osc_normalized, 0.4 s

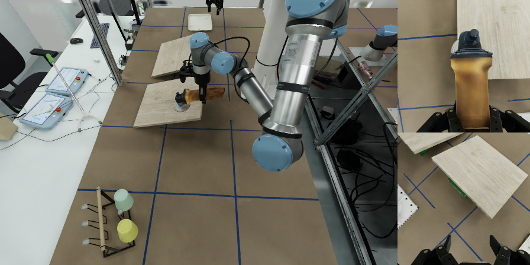R 320 -423 294, 5 17 -98, 69 -72 -9, 83. L 376 390 259, -8 0 -100, -7 -100 0, 54. Camera 374 1121 1000, 3 -57 -82, -100 -3 -1

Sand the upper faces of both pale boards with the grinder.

[0.000, 0.000, 0.000, 0.000, 0.000, 0.000, -0.89, -0.070, 0.001, -0.064, -0.003, 0.112, 0.002, 0.66]
